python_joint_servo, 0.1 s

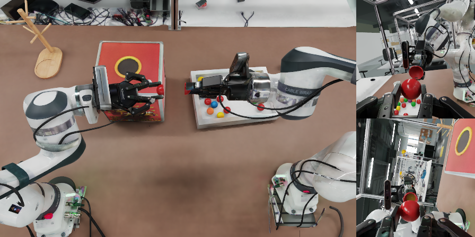R joints 41 -36 9 -155 126 135 -51, 251 -52 469, 10 99 -6, 18 -7 -98, 33. L joints -27 -37 -24 -154 -128 132 136, 253 44 467, 13 -99 -7, -98 -11 -18, 35. Camera -73 23 1027, 38 -5 -92, -9 -100 2
right.servo_j([0.716, -0.626, 0.163, -2.706, 2.192, 2.348, -0.898])
right.gripper.move(0.033)
left.servo_j([-0.473, -0.643, -0.427, -2.681, -2.226, 2.303, 2.367])
left.gripper.move(0.035)

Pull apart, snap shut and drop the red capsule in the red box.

right.servo_j([0.714, -0.610, 0.164, -2.695, 2.194, 2.346, -0.902])
right.gripper.move(0.000)
left.servo_j([-0.472, -0.643, -0.427, -2.681, -2.226, 2.301, 2.367])
left.gripper.move(0.000)
